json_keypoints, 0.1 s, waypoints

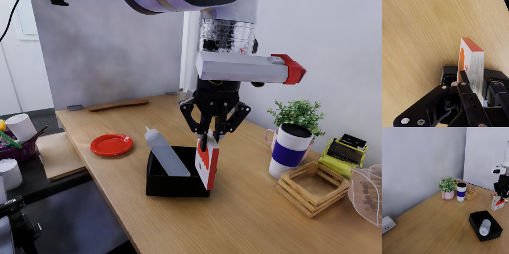R 517 -61 191, -3 -4 -100, -85 53 1, 20. Camera 246 -275 399, 63 63 -45, 74 -67 9
{"arm": {"points": [520.4, -56.6, 310.8, 533.4, -71.3, 190.8, 499.9, -50.3, 191.1]}}

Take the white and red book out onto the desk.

{"arm": {"points": [496.9, -81.7, 300.3, 502.9, -90.0, 180.3, 486.2, -79.1, 180.4]}}
